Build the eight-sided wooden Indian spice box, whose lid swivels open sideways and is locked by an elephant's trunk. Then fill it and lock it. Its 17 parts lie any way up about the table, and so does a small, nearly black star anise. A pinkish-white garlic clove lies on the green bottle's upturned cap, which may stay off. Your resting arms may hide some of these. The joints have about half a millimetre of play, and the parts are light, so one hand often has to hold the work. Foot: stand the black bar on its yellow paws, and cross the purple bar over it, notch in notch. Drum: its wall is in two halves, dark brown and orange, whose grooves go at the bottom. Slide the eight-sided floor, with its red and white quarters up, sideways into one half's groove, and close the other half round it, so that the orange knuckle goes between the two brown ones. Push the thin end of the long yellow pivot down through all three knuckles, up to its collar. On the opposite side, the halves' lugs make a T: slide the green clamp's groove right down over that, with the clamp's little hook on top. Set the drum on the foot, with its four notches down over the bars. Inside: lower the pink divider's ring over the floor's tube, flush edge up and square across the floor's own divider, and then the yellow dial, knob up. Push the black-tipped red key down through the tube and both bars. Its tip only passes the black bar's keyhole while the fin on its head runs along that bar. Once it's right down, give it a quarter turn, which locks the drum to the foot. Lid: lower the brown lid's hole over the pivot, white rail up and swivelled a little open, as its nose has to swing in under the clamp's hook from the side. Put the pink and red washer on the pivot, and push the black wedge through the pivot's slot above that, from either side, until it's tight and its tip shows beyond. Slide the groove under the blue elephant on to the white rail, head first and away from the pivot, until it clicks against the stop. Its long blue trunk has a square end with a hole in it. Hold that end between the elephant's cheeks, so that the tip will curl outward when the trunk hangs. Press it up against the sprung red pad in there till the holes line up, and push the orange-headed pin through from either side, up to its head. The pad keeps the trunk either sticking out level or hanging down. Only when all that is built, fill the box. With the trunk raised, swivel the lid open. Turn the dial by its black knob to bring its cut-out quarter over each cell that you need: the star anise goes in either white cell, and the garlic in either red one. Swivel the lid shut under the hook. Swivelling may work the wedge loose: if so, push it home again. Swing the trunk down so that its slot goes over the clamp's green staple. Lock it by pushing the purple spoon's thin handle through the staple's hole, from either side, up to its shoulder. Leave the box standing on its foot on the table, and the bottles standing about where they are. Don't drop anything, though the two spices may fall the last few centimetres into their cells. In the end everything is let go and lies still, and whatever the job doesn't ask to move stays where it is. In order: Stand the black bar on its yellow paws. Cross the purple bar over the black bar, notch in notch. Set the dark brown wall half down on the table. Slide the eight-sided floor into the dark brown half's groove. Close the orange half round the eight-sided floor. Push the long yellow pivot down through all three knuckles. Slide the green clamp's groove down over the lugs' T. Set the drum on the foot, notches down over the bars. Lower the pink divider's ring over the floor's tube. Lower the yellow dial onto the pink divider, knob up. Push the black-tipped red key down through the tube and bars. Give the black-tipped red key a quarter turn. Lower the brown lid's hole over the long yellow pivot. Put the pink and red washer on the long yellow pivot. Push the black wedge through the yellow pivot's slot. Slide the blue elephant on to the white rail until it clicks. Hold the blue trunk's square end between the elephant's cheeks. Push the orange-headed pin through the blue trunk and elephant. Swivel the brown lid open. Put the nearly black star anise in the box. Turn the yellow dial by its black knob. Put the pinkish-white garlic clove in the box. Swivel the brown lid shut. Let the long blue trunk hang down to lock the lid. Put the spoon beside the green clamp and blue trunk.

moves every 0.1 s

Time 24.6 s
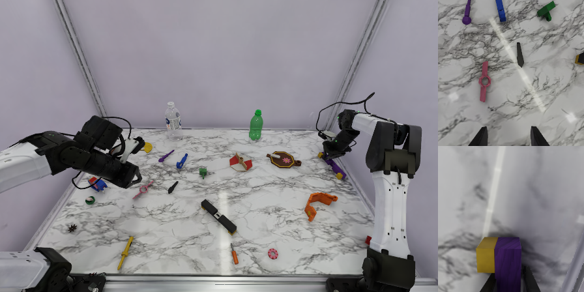C540 R624664427492597524597501524018 L437624359524585547589501454041

R500499500500500500492
R500498500500499500492
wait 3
R500498501
R500498502
R500498502
R500498502
R500499502
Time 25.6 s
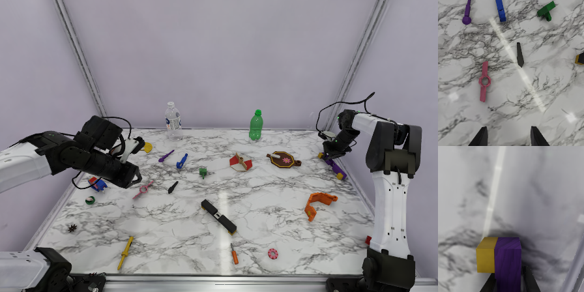C540 R623664427492597523597502525018 L437624359524585547589501454041

R500499503
R500499503
R501499503
R501500502
hold
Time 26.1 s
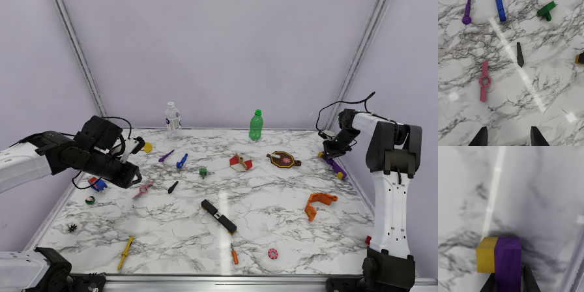C540 R624664427492597524597501525018 L437624359524585547589501454041

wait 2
R493488502502498499490
R487474504503496499490
R474472506505492497490
R462469508508488495490
